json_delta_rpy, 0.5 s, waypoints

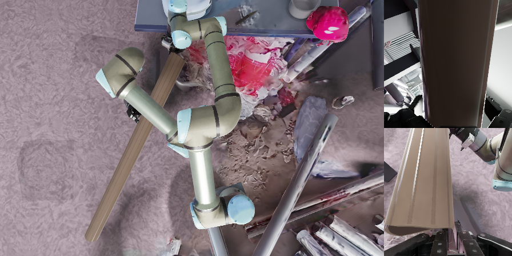R -32 624 559, -20 -6 -98, -66 75 9, 11. L -309 353 386, 24 -90 36, -58 17 80, 87. Camera -139 11 1661, 6 17 -98, 94 -34 0

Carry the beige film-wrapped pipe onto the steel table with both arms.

{"right": {"position": {"x": 5.6, "y": -8.3, "z": 12.7}, "rotation": {"roll": -1.1, "pitch": 0.8, "yaw": -1.6}, "grip": 0.00}, "left": {"position": {"x": -4.5, "y": -5.1, "z": 23.6}, "rotation": {"roll": -0.6, "pitch": 0.2, "yaw": -3.0}, "grip": 0.89}}
